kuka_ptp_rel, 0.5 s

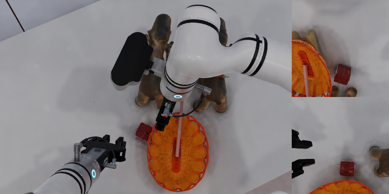R joints 63 106 -106 -74 -128 -102 191, 352 -83 148, 2 6 -100, 67 -75 -3, 58. L joints -52 -74 156 107 140 35 -60, 347 40 139, 35 -49 -80, 61 76 -20, 23. Camera 141 74 1002, 29 -15 -95, -46 -89 0

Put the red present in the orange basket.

R: PTP_REL {A1 6.40, A2 8.66, A3 -2.94, A4 15.85, A5 -5.12, A6 8.06, A7 3.32}
R: GRIP(58.3)
L: PTP_REL {A1 4.06, A2 7.22, A3 1.45, A4 -0.79, A5 -7.04, A6 -7.23, A7 9.26}
L: GRIP(23.7)
